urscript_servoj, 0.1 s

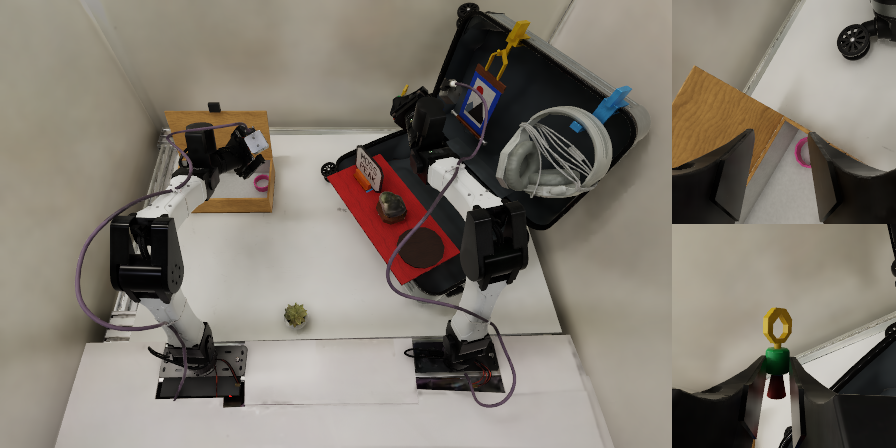R joints 13 107 85 18 13 42, 577 -188 302, 100 -1 -6, -5 -75 -66, 19. L joints -3 101 72 4 38 45, 499 190 200, 68 -66 -33, -73 -52 -46, 47. Camera -180 5 950, 52 -2 -86, -2 -100 2
servoj([0.2186, 1.8687, 1.4892, 0.3075, 0.2313, 0.7417]) # right
rq_move(198) # right
servoj([-0.0527, 1.7684, 1.2552, 0.0759, 0.6693, 0.7819]) # left
rq_move(115) # left

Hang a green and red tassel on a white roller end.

servoj([0.1902, 1.9499, 1.4494, 0.4888, 0.3602, 0.7731]) # right
rq_move(255) # right
servoj([-0.0261, 1.7938, 1.3340, -0.0700, 0.5908, 0.7030]) # left
rq_move(113) # left
